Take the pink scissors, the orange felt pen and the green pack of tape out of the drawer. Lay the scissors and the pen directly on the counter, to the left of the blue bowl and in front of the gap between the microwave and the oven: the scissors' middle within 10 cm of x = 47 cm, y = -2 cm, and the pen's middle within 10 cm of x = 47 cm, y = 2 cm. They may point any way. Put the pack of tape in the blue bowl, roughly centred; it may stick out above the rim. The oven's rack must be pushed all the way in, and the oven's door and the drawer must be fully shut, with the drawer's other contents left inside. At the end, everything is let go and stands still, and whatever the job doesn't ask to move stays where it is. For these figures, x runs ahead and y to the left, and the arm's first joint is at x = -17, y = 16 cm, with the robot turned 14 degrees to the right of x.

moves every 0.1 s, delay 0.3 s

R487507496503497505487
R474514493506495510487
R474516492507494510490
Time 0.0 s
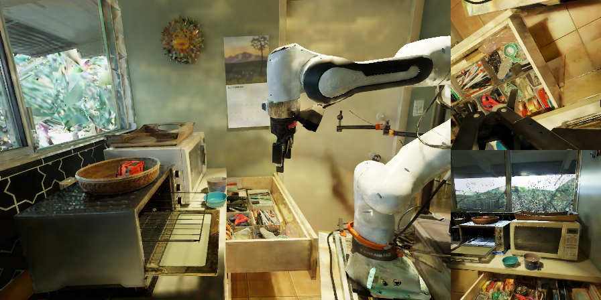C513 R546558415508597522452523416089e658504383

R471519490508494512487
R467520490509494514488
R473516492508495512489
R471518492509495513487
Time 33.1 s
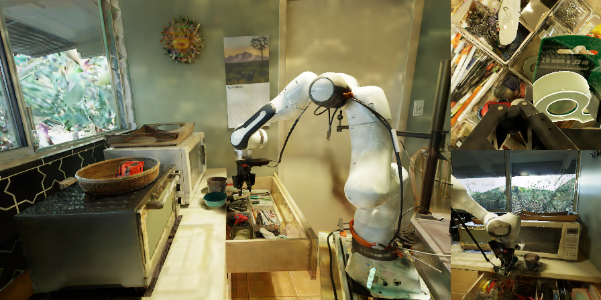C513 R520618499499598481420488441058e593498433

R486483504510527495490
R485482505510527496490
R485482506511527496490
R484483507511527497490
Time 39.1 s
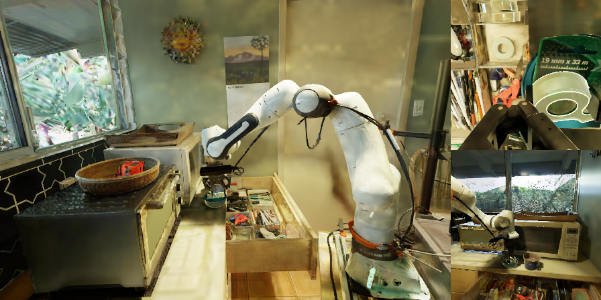C513 R489620498508600503400508505058e577506436

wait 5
R501498500500500500515
R501498500500500500515
R501499499500500500515
R501499499500499500509
hold
hold
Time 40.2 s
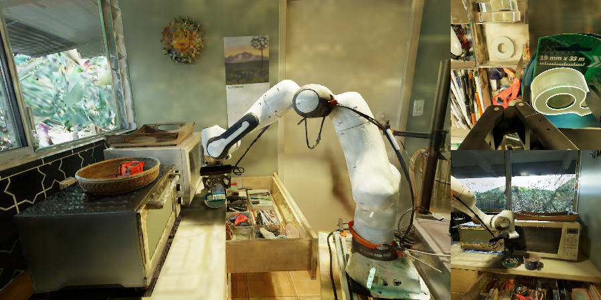C513 R489619498508600503400508505068e577506436

hold
hold
hold
hold
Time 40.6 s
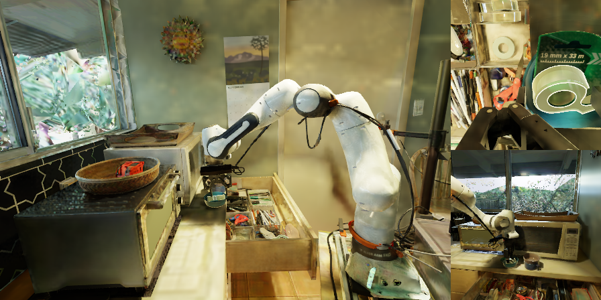C513 R489619498508600503400508505073e577506436

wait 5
R502484501
R505468501
R518464508
R531465513
R535475514
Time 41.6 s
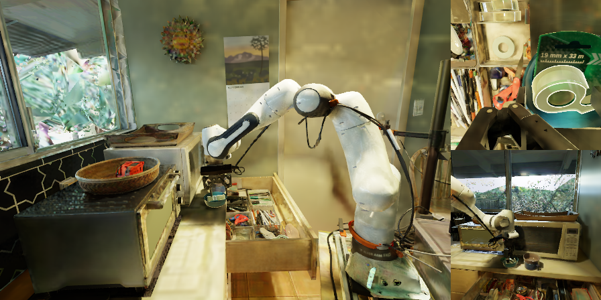C513 R489618498508600504400507504073e578505436

R541489515497501499500
R543500515497501499500
R544507515497501500500
R542512517497501501500
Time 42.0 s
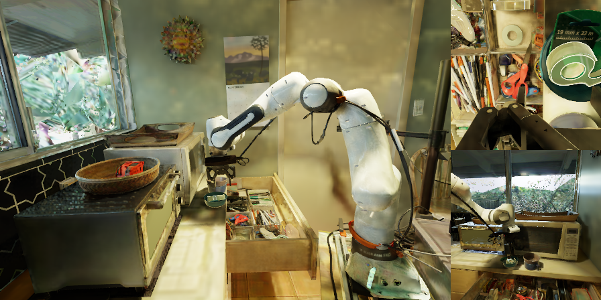C513 R496608503507600506400507503073e582502433

R540515518497501502500
R538516519497502502500
R532520518495505508488
R527523518494509513488
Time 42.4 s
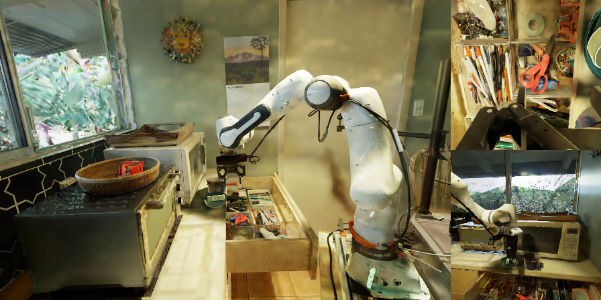C513 R509610510510599506400509503073e587500433

R521527517492512518484
R517530517492514520493
R511533516492515521482
R506536516492515521488
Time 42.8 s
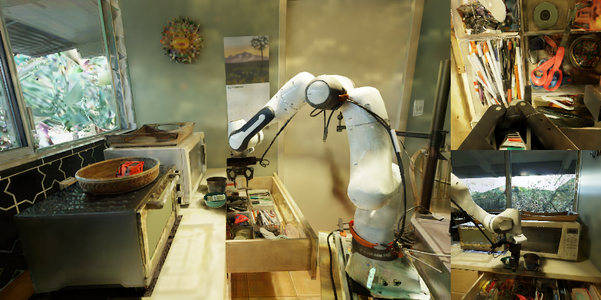C513 R520618517501600502400501509060e590499436

R500540514491515521484
R495542513491515521494
R491546512493512518494
R488548512494510514500
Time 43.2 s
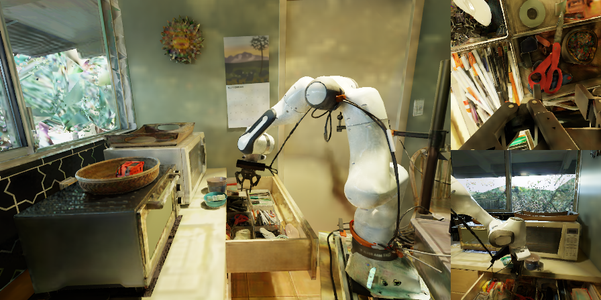C513 R524625521483599497404484522042e592500439

R484548509496507510500
R481544507497504506500
R478538507498503505500
R480525508498503504500
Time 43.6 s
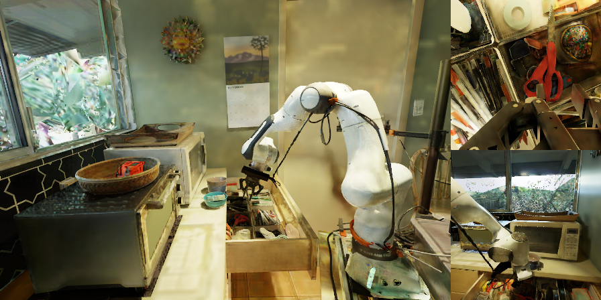C513 R525640524467594494411471534035e591505448

R482520508498503504500
R483517508499502504500
R484516507499502504500
R484516505499502504500
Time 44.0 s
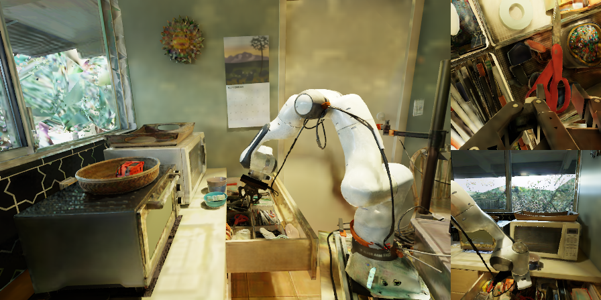C513 R522649523466594493411471535035e589510453

R485515505498503504500
R486515505498503503500
R486514506498503503500
R486513506499502503500
